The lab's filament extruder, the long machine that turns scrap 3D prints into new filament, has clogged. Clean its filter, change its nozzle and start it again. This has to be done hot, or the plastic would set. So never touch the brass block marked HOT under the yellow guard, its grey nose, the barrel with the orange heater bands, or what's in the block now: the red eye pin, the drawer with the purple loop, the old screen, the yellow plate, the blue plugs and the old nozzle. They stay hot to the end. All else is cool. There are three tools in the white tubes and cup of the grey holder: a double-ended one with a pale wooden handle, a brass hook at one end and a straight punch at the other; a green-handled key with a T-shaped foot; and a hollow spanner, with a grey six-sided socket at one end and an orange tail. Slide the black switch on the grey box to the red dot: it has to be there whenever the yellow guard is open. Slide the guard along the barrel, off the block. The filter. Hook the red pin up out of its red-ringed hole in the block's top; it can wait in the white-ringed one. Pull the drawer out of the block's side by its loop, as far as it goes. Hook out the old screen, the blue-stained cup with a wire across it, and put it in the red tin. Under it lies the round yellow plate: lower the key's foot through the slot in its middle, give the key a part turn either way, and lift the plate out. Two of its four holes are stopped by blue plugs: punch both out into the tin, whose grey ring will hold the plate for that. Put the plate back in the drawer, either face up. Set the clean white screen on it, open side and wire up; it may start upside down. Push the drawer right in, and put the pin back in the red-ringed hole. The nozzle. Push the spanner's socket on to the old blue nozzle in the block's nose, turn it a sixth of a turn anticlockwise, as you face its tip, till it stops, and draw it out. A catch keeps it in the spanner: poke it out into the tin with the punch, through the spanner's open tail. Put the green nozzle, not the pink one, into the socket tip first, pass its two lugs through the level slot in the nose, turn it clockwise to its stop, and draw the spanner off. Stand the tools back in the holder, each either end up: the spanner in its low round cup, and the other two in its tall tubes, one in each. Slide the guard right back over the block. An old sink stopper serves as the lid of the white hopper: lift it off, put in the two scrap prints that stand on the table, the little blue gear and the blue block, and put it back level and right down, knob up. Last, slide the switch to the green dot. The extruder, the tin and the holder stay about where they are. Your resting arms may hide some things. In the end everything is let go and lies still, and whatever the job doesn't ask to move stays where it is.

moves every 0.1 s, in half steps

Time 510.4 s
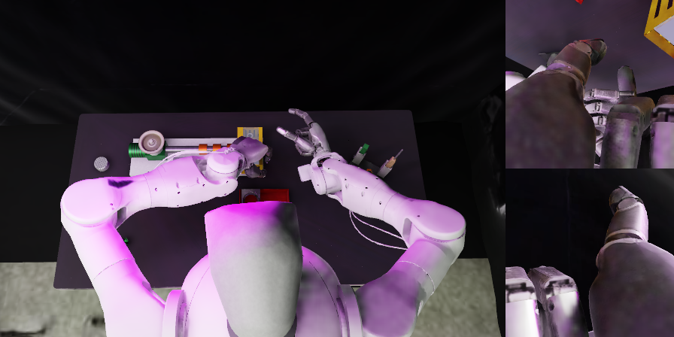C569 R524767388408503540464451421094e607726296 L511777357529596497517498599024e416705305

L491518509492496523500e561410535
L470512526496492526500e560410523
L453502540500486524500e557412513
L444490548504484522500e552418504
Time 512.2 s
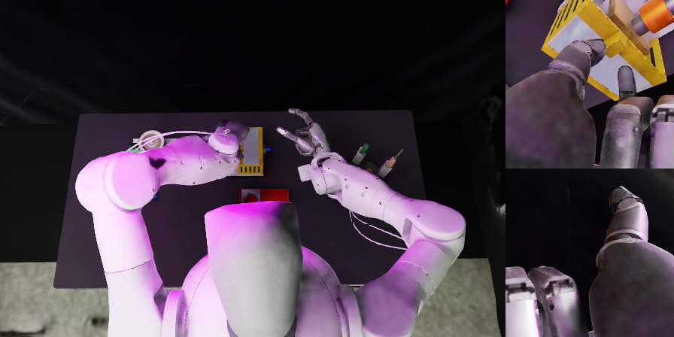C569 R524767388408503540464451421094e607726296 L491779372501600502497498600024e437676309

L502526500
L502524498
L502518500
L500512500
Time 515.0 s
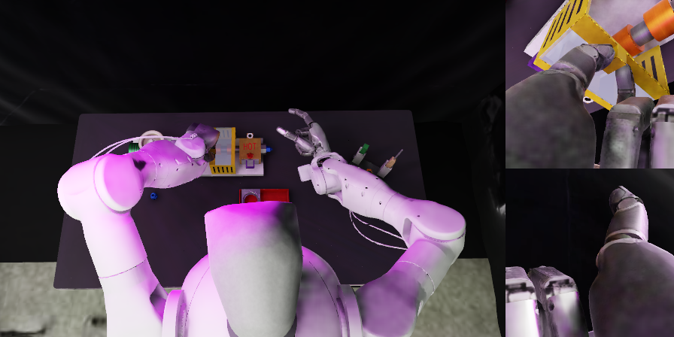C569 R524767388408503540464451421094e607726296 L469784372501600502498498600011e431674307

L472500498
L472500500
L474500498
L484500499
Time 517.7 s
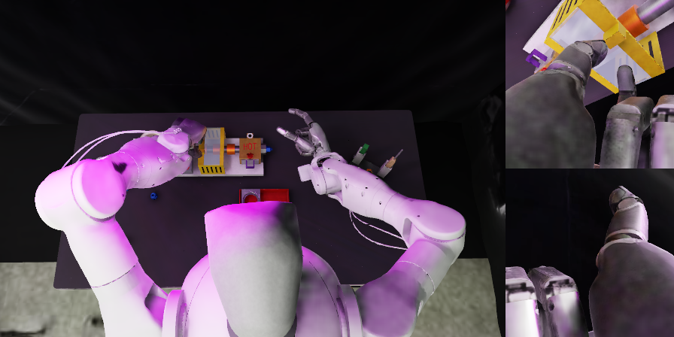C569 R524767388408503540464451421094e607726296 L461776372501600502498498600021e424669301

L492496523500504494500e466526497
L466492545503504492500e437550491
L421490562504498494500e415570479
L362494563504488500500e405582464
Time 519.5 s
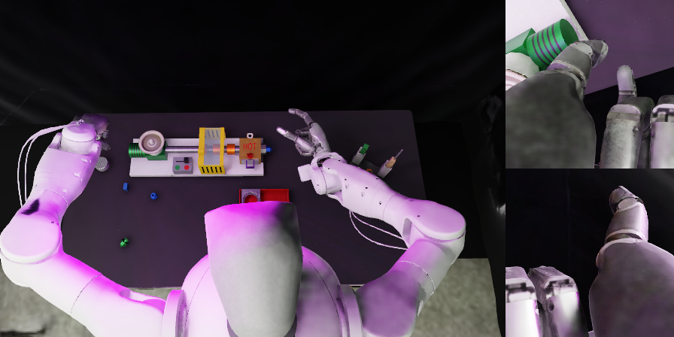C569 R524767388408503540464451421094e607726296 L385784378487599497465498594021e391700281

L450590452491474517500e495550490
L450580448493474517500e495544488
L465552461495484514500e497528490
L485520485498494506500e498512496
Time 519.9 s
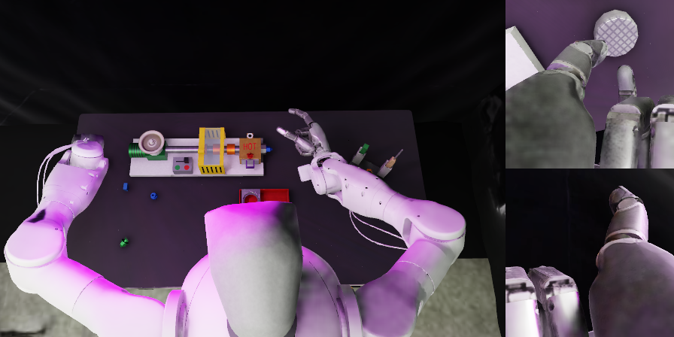C569 R524767388408503540464451421094e607726296 L377797370478597490453498588021e390708279

L498504498
hold
hold
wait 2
L498500500500504500505
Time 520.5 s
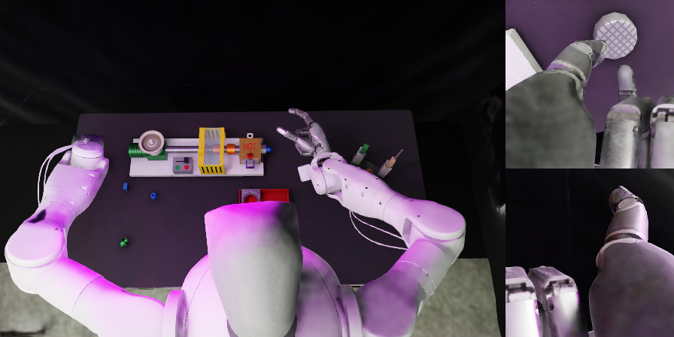C569 R524767388408503540464451421094e607726296 L377797369477597490453498588022e390708279

L498502500500508500505
L496506502500518500513
L494510502500528500511
L494512502500534500510
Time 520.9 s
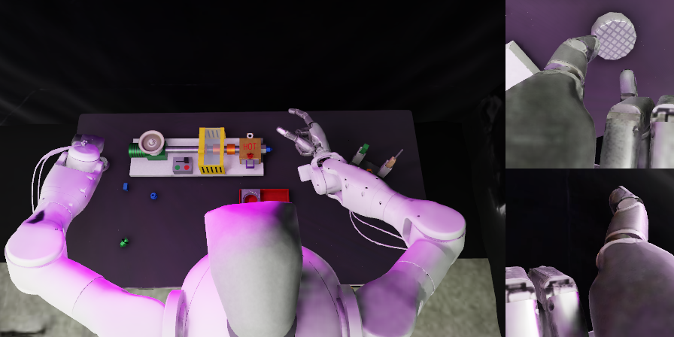C569 R524767388408503540464451421094e607726296 L376799370476597494467498594036e390708279

L492512499500536500505
L494512500500536500515
L494512500500536500514
L494516502500530500513
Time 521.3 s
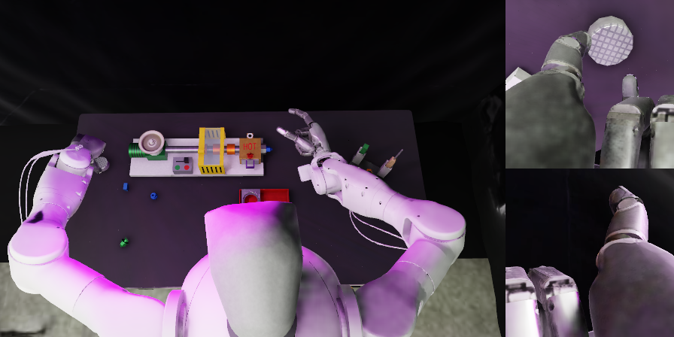C569 R524767388408503540464451421094e607726296 L374801370475597501492497600052e391709280

L494522500500522500507
L496524500500512500500
L498524498
L500518498
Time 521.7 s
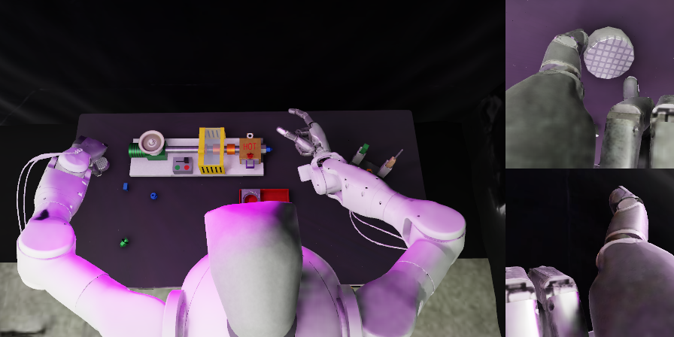C569 R524767388408503540464451421094e607726296 L373806370475597503499497600056e393712282

L498514500
L500512500
L500510500
L500506500
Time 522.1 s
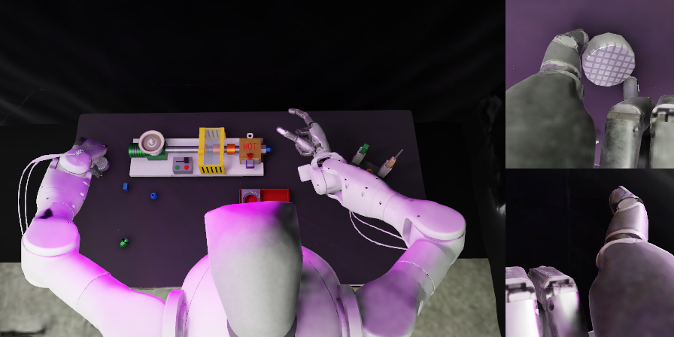C569 R524767388408503540464451421094e607726296 L373808370475597503499497600056e394714283

L502504498498502500468
L500502498498502500468
L500500498500500500486
L500500498500500500486
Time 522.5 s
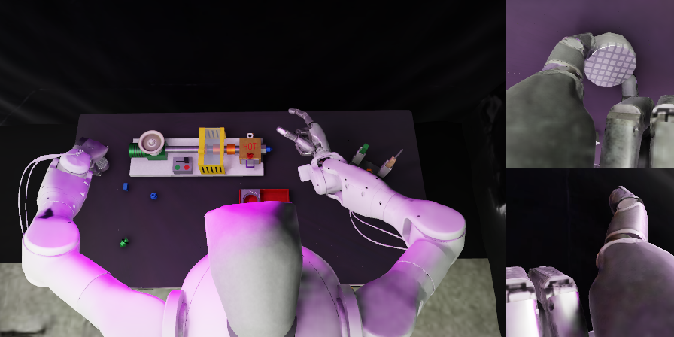C569 R524767388408503540464451421094e607726296 L373808370475597503499497600043e394714283

L500500500500502500486
L500494500
L500488500
L498478500
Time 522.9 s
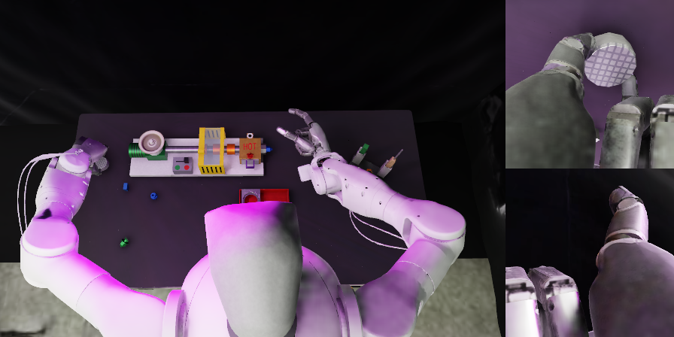C569 R524767388408503540464451421094e607726296 L373806370476597503500497600043e393713283

L500472500
L498474500
L498480500
L498482500
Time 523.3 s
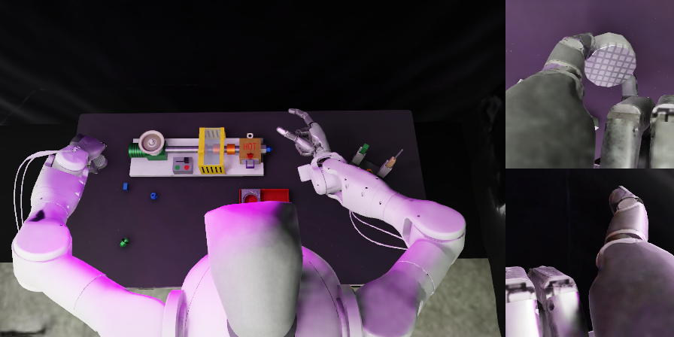C569 R524767388408503540464451421094e607726296 L373802370476597503500497600043e392710281

L498490500
hold
hold
hold
L502484502506500495490e493496487
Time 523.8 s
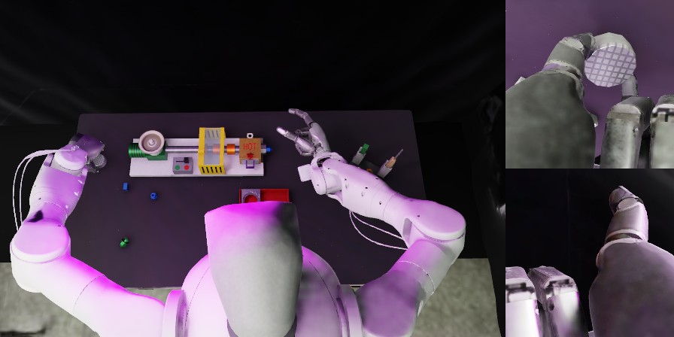C569 R524767388408503540464451421094e607726296 L373800370476597504500496600043e390709279

L501444510526502482490e475488456
L497388516551504470490e460482423
L487348511563504469490e458480400
L482342503560502475490e468484405
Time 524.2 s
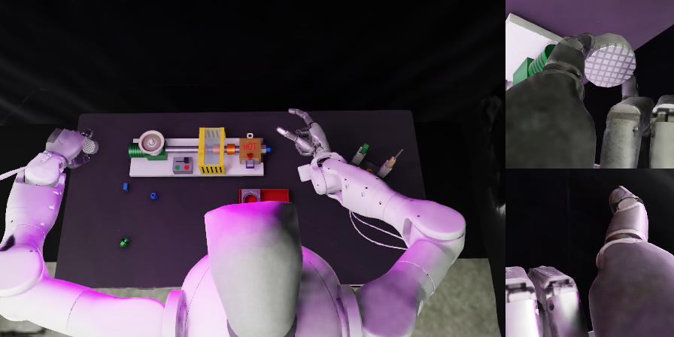C569 R524767388408503540464451421094e607726296 L373776373496592539499461592043e384706265

L484386495541502485490e481490434
L490454495516500495490e494496473
L498492500
hold
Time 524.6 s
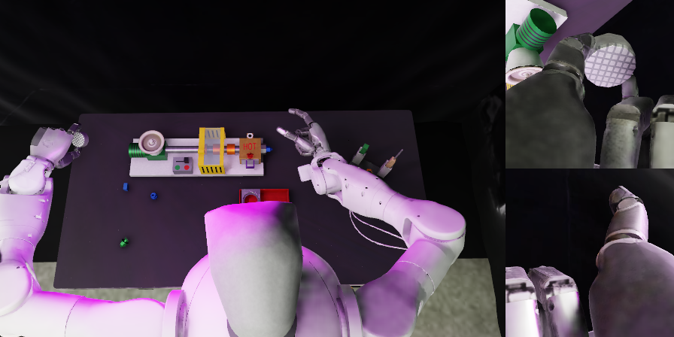C569 R524767388408503540464451421094e607726296 L371766373500586550498450586043e382705258

hold
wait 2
L508500503502502500490e500500500
L532504505502508498490e502504504
L563510509500516496490e502508506
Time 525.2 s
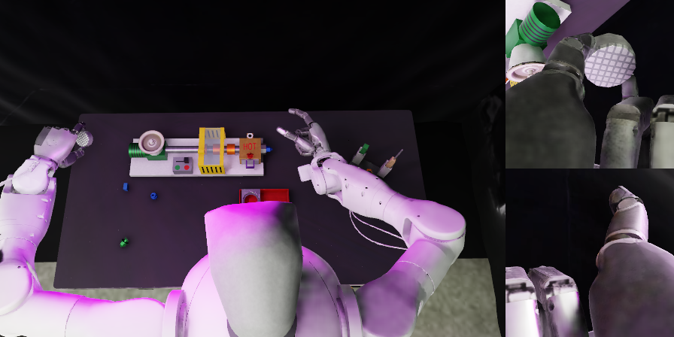C569 R524767388408503540464451421094e607726296 L376767374503586551501449586043e382706259

L594514510502522496490e503512510
L620516508502526494490e503516510
L640516503505532492490e505522512
L657514495507536491490e507528513
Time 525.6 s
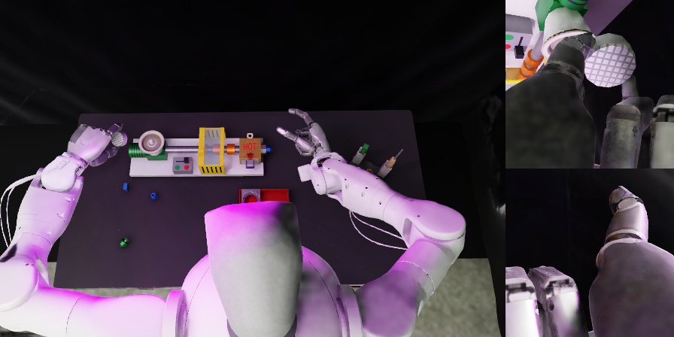C569 R524767388408503540464451421094e607726296 L403769375518584552516446582043e383710261

L668510483507536487490e507532509
L671502472507538485490e507536507
L670492460511538483490e508540503
L663482449514534481490e508542495
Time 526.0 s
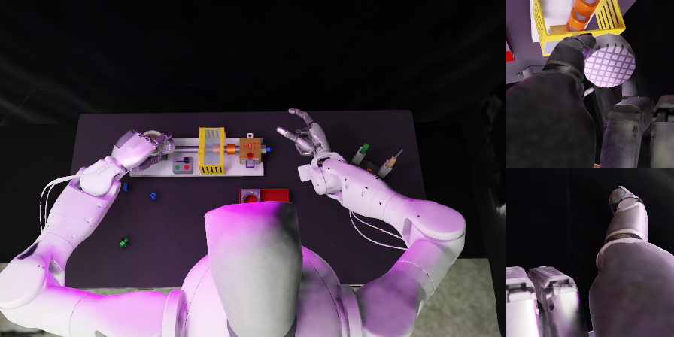C569 R524767388408503540464451421094e607726296 L439768368541576550531437571043e385717262

L647472442514532479490e509544491
L629462438516528479490e511544485
L611456437516524479490e510542481
L591454439516520479490e510540477
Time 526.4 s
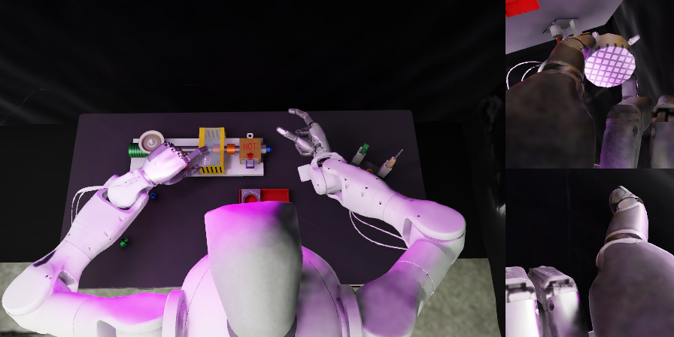C569 R524767388408503540464451421094e607726296 L466759356562562548533424556043e387726258

L573452444517516483490e510536475
L556454448515512485490e508530473
L542458455513510487490e506524474
L529466464511506491490e506518478
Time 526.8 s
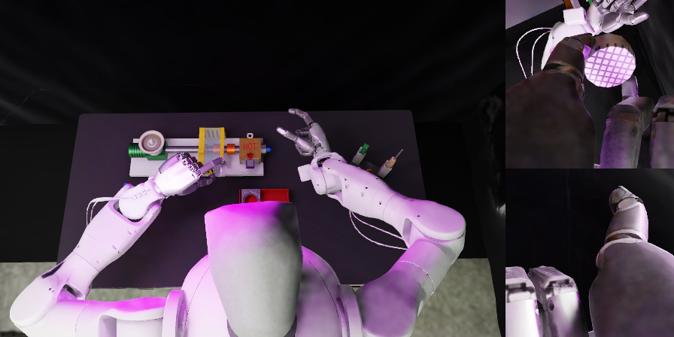C569 R524767388408503540464451421094e607726296 L477750345572550548529416545043e389732253

L518476473509504493490e503512482
L509486485504502496490e503508490
L502494494e500504496
hold
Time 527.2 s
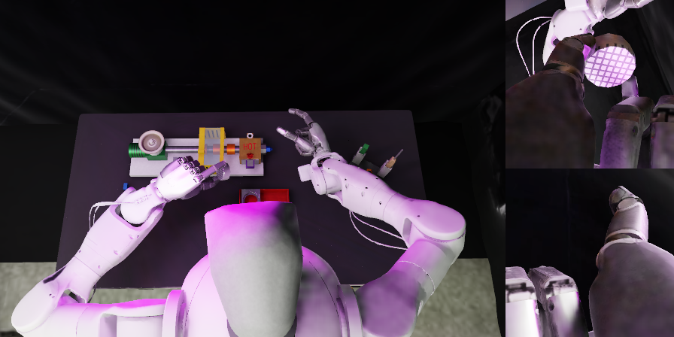C569 R524767388408503540464451421094e607726296 L479747343574547548527414542043e389734251

hold
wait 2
R490496495500496502500e498502500
R463484481504484506500e496510498
R433468460507470513500e492522495
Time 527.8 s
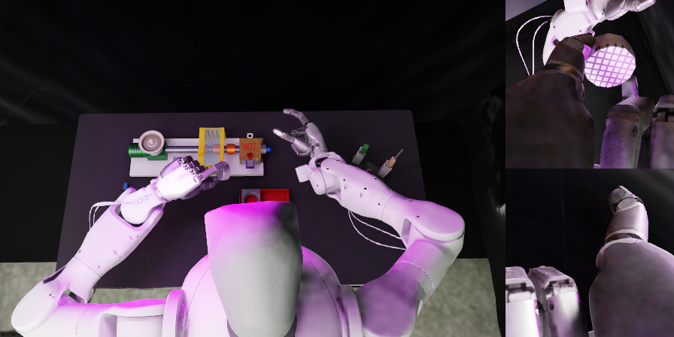C569 R518764385405499532473452417094e606727296 L479747343574547548528414542043e389734251

R412456441509460515500e489530491
R406448426511452515500e487538487
R411446413513448513500e485542483
R423452406515448509500e485544481
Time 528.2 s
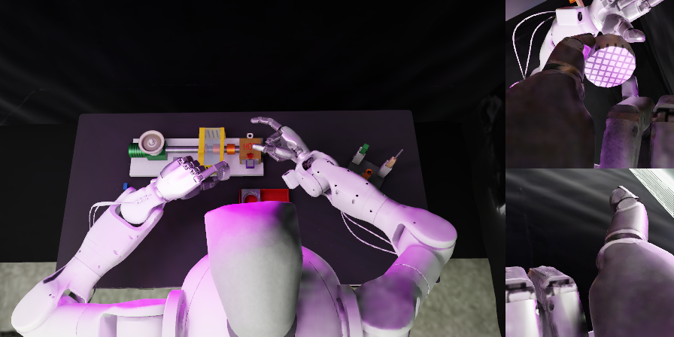C569 R499753368401488495510459409094e603735293 L479747343574547548528414542043e389734251

R441460407518450503500e484544477
R461472415518456497500e486542475
R478486426517464493500e488536475
R491496441513472493500e490530477
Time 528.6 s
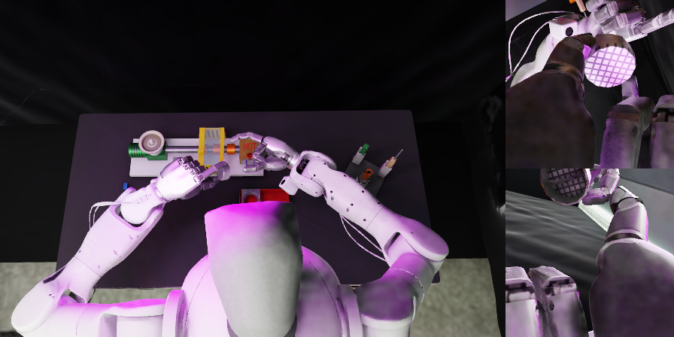C569 R492748351407493464537470412094e601743288 L479747343574547548528414542043e389734251

R497502460511480493500e491522483
R500504478506488495500e495514490
R499502492e498506496
hold
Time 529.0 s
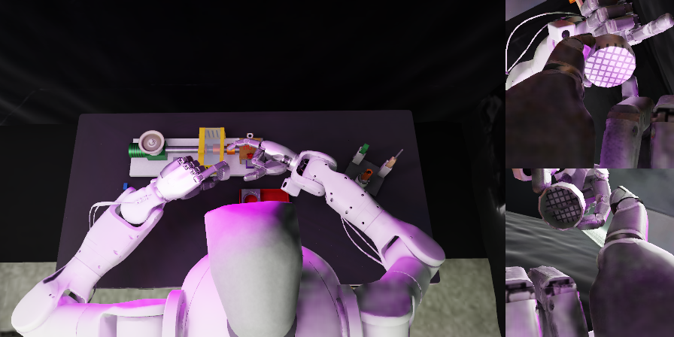C569 R492749347410498456543472414094e600746286 L479747343574547548528414542043e389734251

hold
hold
hold
R494500496500502500468
R487500493500504500468
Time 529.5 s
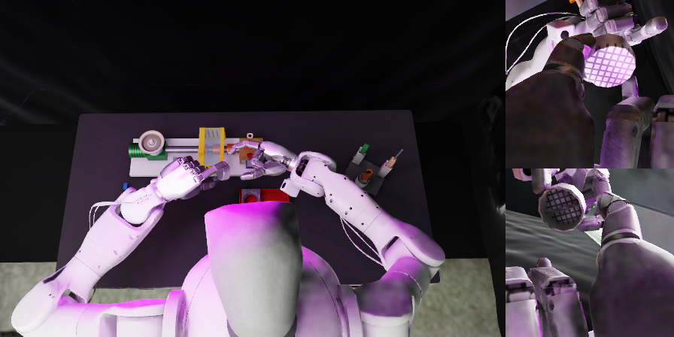C569 R491749346410498457542472413067e599746286 L479747343574547548528414542043e389734251

R489502493500504500488
R491502493
R489500493
R489500493
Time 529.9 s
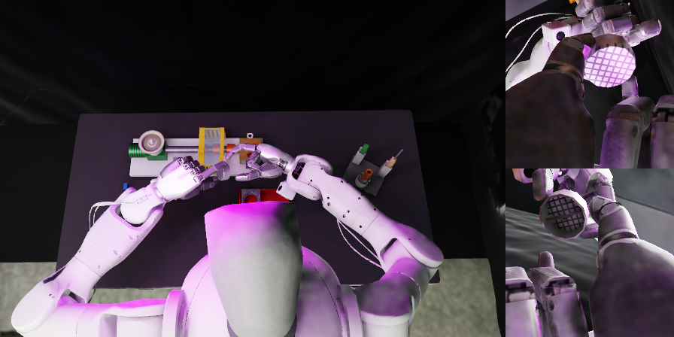C569 R488749345409498459540472413060e599747285 L479747343574547548528414542043e389734251

R488500495
R490500495498502498500
R492500495
R492500495
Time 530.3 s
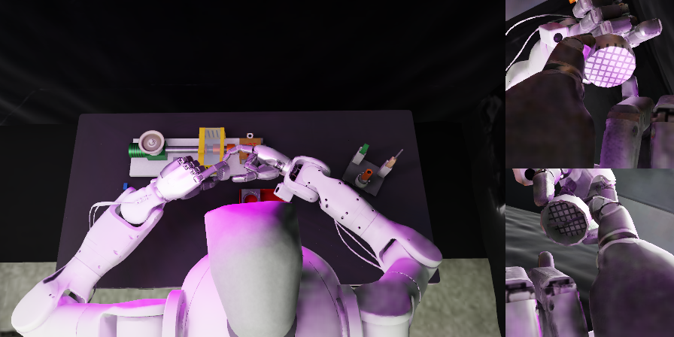C569 R486749344409498459539471413060e598747285 L479747343574547548528414542043e389734251

R492500495
R494500498
R494502498
R492502497
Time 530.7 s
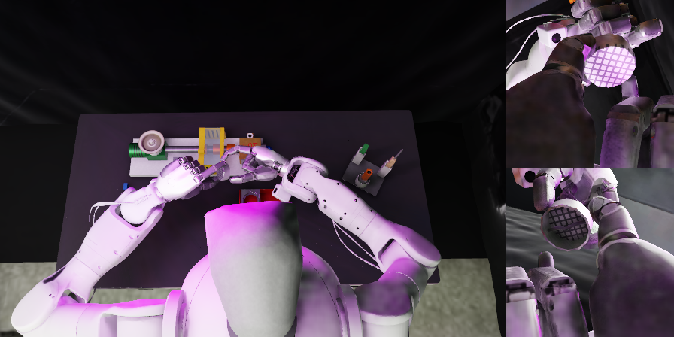C569 R485749343409498459539471413060e598748285 L479747343574547548528414542043e389734251

R496500498
R496500498
R494500498
R494500496
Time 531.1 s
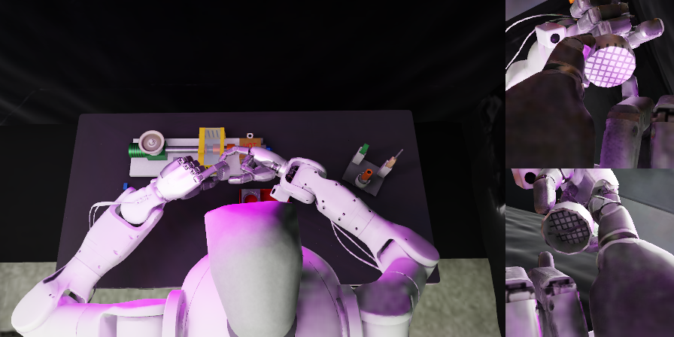C569 R484749343409498459539471413060e597748286 L479747343574547548528414542043e389734251

R494500496
R494500498
R492500497
R494500498
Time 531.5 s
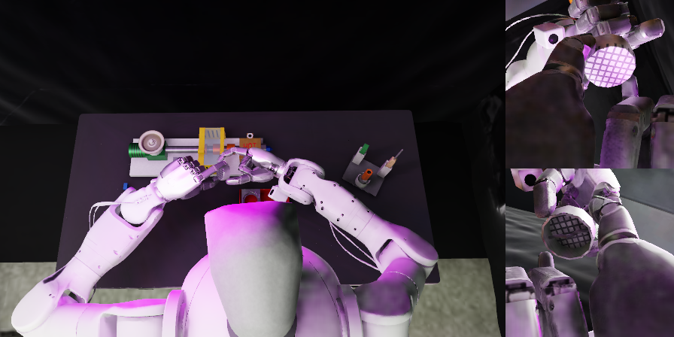C569 R483749342409498459539471413060e597748286 L479747343574547548528414542043e389734251

R498500498500500500465
R500500500500500500465
R500500500500500500485
R500500500500500500485
R500500500500500500485
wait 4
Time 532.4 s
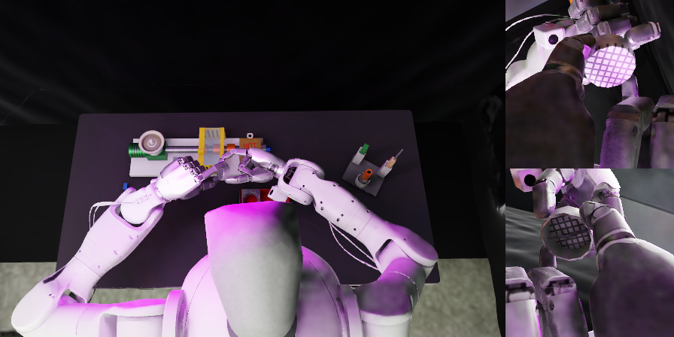C569 R482749342409498459539471413043e597749286 L479747343574547548528414542043e389734251

L500500500500500500523
L500500500500500500523
L500500500500500500515
hold
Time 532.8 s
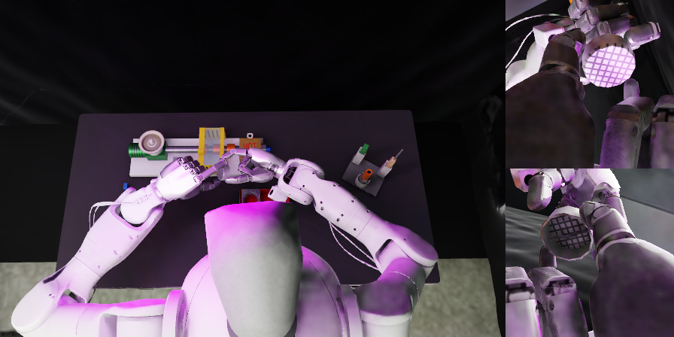C569 R482749342409498459539471413043e597749286 L479747343574547548528414542060e389733251

hold
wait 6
L483492491e489478491
L454474472e468430475
L452470468e466418475
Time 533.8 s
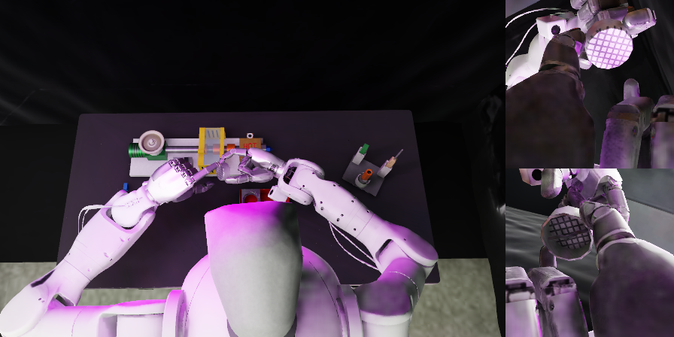C569 R482749342409498459539471413043e597749286 L473743339574547549527413542060e386726248

L477486482e483456489
L496498496
hold
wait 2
L500502502e502506500
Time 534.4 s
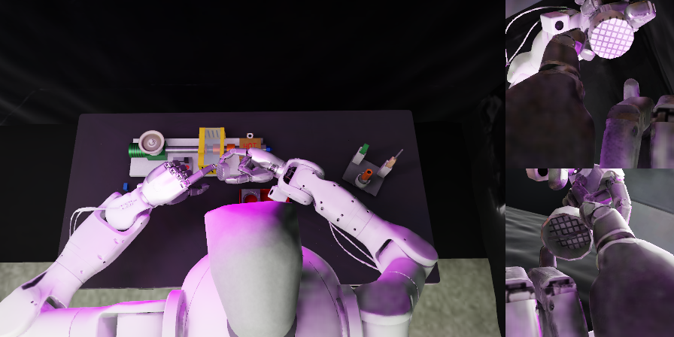C569 R482749342409498459539471413043e597749286 L472742338574547548528414542060e384722247

L499504508494496496500e506520496
L497510518489490489500e513536489
L488516525483484485500e520552482
L476524528475478482500e529562468
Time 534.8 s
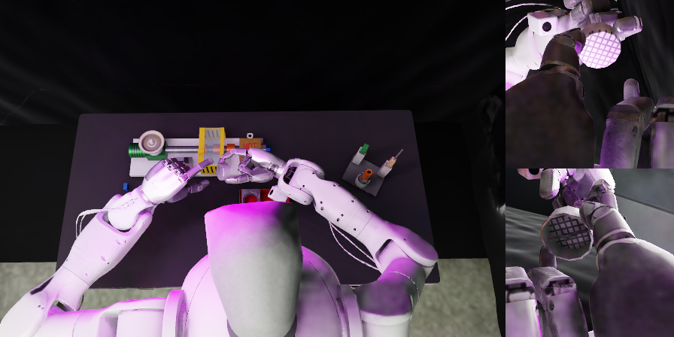C569 R482749342409498459539471413043e597749286 L470745342573546550516417553060e388730243

L459538531470472479500e536568455
L438552527466466477500e545568441
L414570517460460477500e554564424
L390590501454456476500e563554411
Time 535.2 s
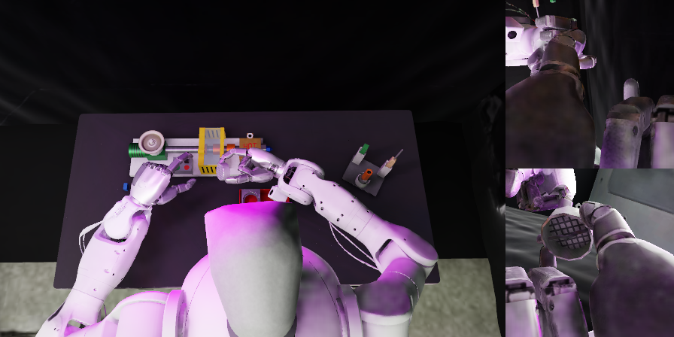C569 R482749342409498459539471413043e597749286 L454758347566550556487434574060e397743230

L369606477452452478500e568540401
L356618446449450480500e573524396
L350624416447450482500e577508394
L352620390449450484500e574492400
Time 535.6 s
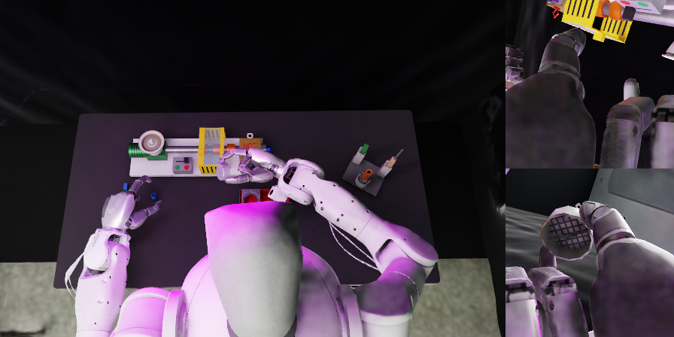C569 R482749342409498459539471413043e597749286 L424782333553563557451468581060e412748209

L364608371453452486500e570480409
L383590362457458490500e564474423
L406568372462466493500e553472440
L432546398474476494500e540476457
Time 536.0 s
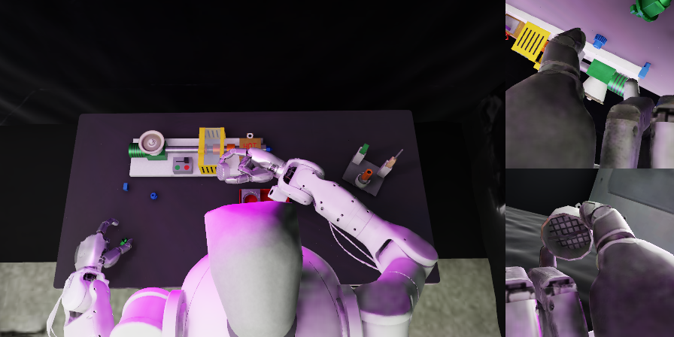C569 R482749342409498459539471413043e597749286 L401799307543575550428495569060e424743195

L461526437486486497500e524486476
L486510475494494500500e511494491
L496502494
hold
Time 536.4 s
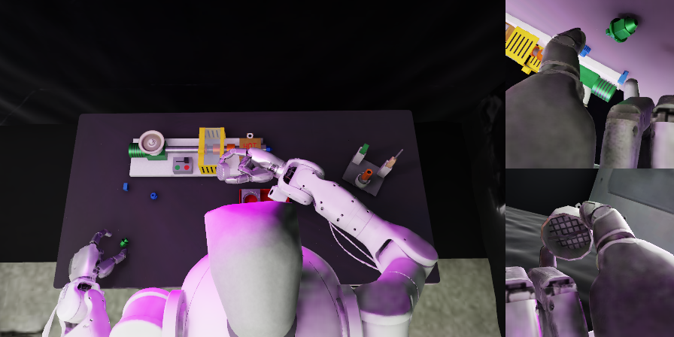C569 R482749342409498459539471413043e596748287 L398801301541577549425498566061e427741192

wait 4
R492502497508496495490e497494510
R477508492530482480490e487478537
R465516491549468466490e477458566
R470526502558464456490e472444576
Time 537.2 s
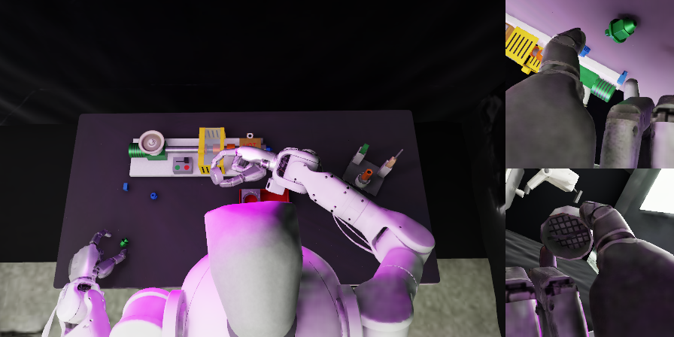C569 R477752341419527449549486414043e593743294 L398801301541577549425498566061e427741192

R483530511552468456490e473442566
R495520512534480471490e483458543
R498506506513492489490e493482515
hold
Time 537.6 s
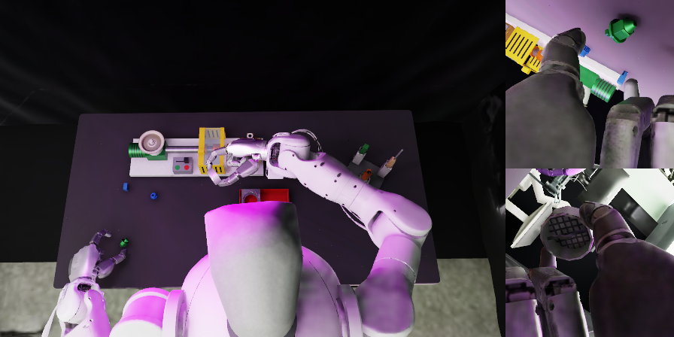C569 R476756342432551447558493419043e590735303 L398801301541577549425498566061e427741192

hold
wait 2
R496508496502498496490e498500502
R485532485507494487490e487498507
R474560472514488473490e475496514
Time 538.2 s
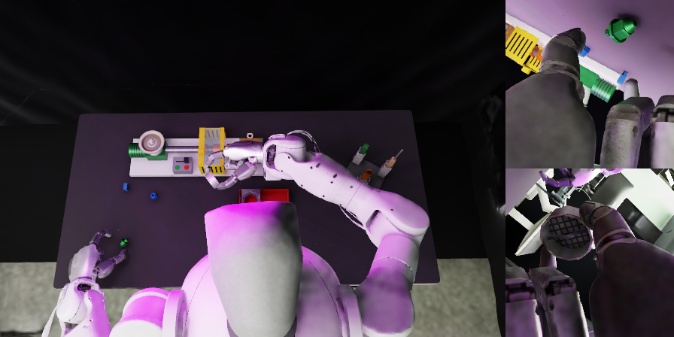C569 R474761340438558447560492420043e588735304 L398801301541577549425498566061e427741192

R469584461523482464490e464494521
R467602457532478456490e454490524
R475612462540476449490e446488528
R484610473549474446490e440484527
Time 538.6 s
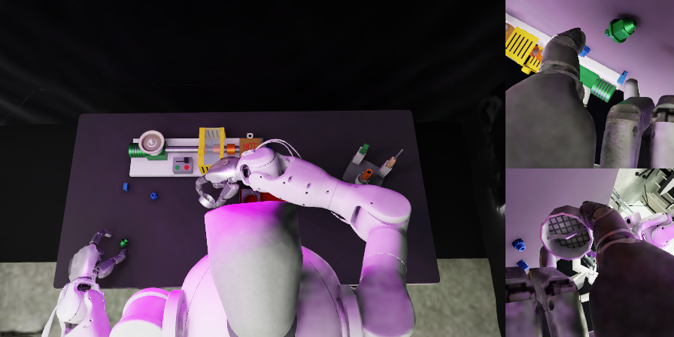C569 R469784332472587460569489428043e578733309 L398801301541577549425498566061e427741192

R493600487556474448490e438480525
R498586506562472451490e436478523
R502566522564472455490e436476519
R501544532563474463490e443476515
